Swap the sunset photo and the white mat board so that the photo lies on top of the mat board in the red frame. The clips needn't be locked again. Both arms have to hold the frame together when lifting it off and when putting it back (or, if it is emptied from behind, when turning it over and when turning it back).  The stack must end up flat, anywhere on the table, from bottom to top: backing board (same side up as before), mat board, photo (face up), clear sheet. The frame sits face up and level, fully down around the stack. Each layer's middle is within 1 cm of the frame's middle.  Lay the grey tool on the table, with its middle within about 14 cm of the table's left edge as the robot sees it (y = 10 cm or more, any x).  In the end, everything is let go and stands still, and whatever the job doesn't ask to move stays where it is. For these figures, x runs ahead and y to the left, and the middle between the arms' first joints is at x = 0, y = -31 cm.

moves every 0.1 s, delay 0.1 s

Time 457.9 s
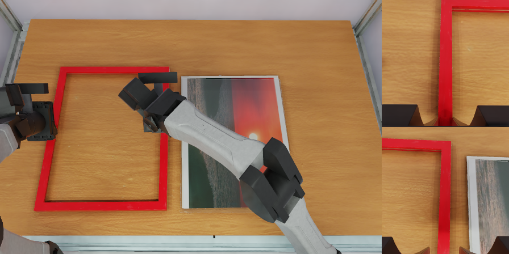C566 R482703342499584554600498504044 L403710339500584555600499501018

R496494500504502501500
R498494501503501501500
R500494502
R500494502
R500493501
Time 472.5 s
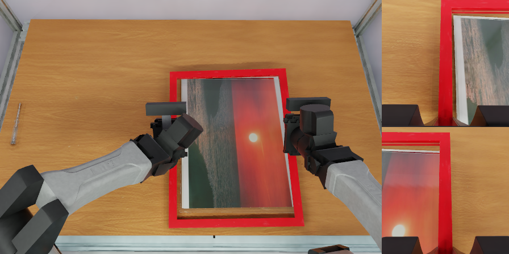C566 R568701330503575566600495501018 L489705328503576565600495501018

R505499516 L510505514500500501490
R506492520503499500490 L512500519
R507486524506499501490 L513493522504500500490
R506484526507499501490 L513491524505500499490
R506486525506499502490 L512491523505500500490
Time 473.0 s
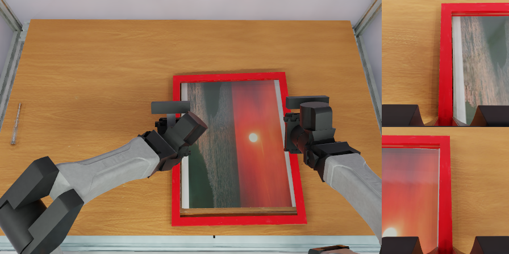C566 R570704332504577564600494501017 L491709330502578563600497501018

R506486525506499502490 L512492524506500500490
R506487524506500502490 L512492524506501500490
R506487525506500502490 L512492524506501500490
R506486525506500502490 L512492524505501500490
R507486524506500502490 L513492524505501500490
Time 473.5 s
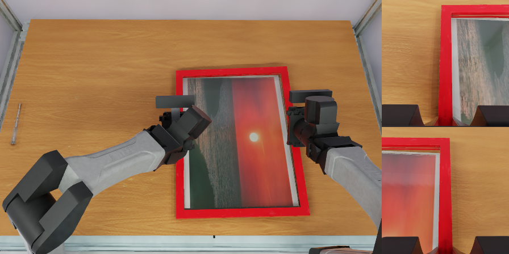C566 R572705337503576565600494502017 L493709335501577564600497502018

R507486524506500502490 L513492524506501500490
R507485524506500502490 L513492524506501500490
R506485523506499502490 L512491523506501500490
R505485522507499502490 L511490522506500500490
R502485516506499502490 L507489516506500500490
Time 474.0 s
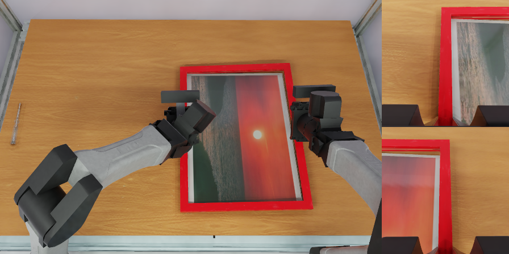C566 R575705341503575566600494501017 L496709339501576565600497501018

R499485511506499501490 L504488512506501499490
R498484509506500501490 L501487509506501499490
R497484506506500502490 L499487506505500499490
R496485503505499502490 L497485503505500500490
R496484502505500502490 L496484502505500500490
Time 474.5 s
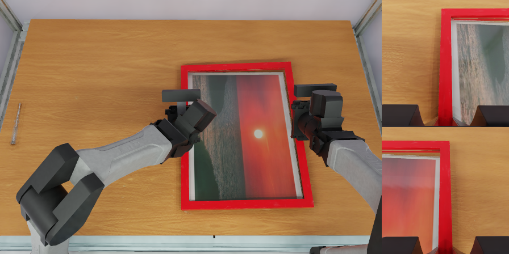C566 R575705342503574567600494501017 L496709340502575566600496501018

R496485502505500502490 L496484503505500500490
R497486502505500502490 L497485503504500500490
R498487502505501502490 L498485504504501500490
R499487502505501502490 L498486504504501500490
R499487502505501502490 L498485504504501500490
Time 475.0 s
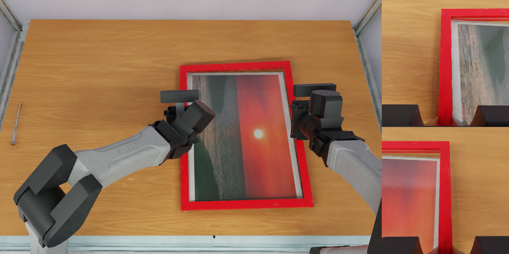C566 R575704342503573568600494502017 L496709340502574567600496502018

R498489502504500502490 L498486504504501501490
R498492502503500502490 L498489504503501501490
R498497501 L498493503
R498500501 L499496502
R498500500 L499497501
